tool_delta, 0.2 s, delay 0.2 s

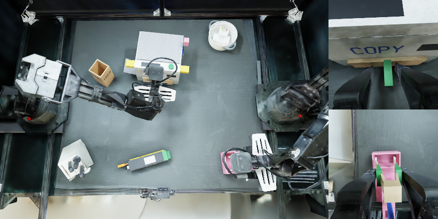R 241 736 21, -34 94 -2, -8 0 100, 34. L -32 868 334, 5 68 73, 100 1 -8, 33. Camera 906, 0 97 25, 100 0 0

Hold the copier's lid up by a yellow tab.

R500500500500500500497 L507490446499512521501
